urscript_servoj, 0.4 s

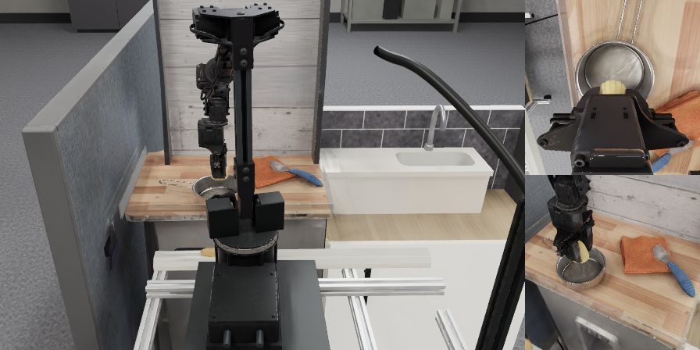R joints 12 0 38 4 52 -81, 236 54 70, -1 1 -100, 100 0 -1, 29. Camera -604 -19 519, 88 -1 -48, -1 -100 0
servoj([0.2135, -0.0023, 0.6692, 0.0695, 0.9020, -1.4088])
rq_move(123)

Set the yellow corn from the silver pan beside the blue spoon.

servoj([0.1038, -0.0178, 0.6717, 0.0548, 0.9111, -1.5021])
rq_move(154)
